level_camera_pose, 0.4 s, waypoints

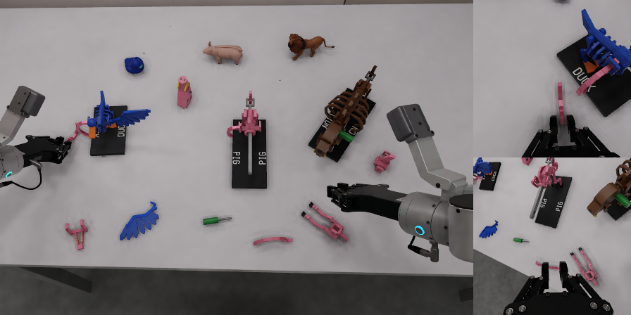R 155 643 230, -50 73 46, 86 38 34, 15. L -383 828 406, 30 75 59, 89 0 -46, 14. Camera 848, -1 91 41, 100 1 0
R539661307450573546586538534015 L404707351530575559589500454014

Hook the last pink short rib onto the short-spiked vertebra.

R539661307449573545586539534015 L405709353531574559589500454014
